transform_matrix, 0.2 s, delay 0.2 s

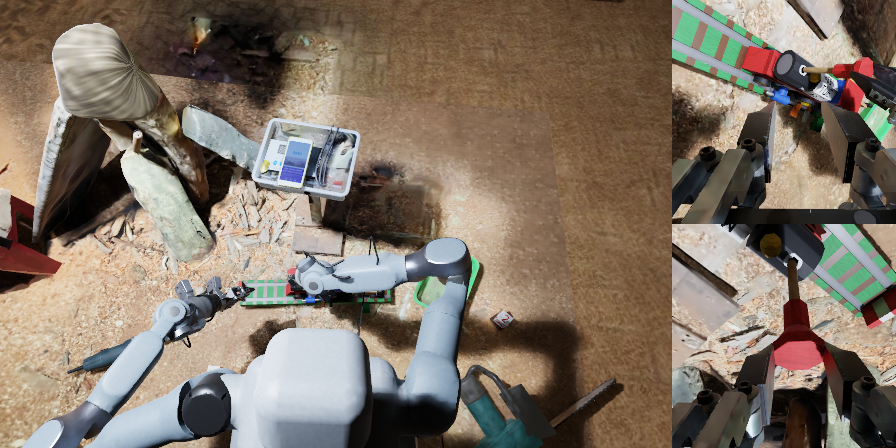R 398 131 269, 30 36 -89, -73 68 3, 31. L 314 263 319, 42 -48 -77, 39 -67 63, 30. Camera 25 -30 1568, 40 1 -92, 3 -100 0
right matrix: -0.617 -0.729 0.296 0.398 -0.637 0.684 0.356 0.131 -0.461 0.031 -0.887 0.269; gripper: 0.031
left matrix: 0.819 0.390 0.422 0.314 0.566 -0.669 -0.481 0.263 0.095 0.633 -0.769 0.319; gripper: 0.030

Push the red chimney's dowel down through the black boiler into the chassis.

right matrix: -0.617 -0.730 0.293 0.397 -0.639 0.683 0.354 0.131 -0.459 0.031 -0.888 0.265; gripper: 0.000
left matrix: 0.819 0.389 0.422 0.314 0.566 -0.669 -0.481 0.263 0.095 0.633 -0.769 0.319; gripper: 0.031
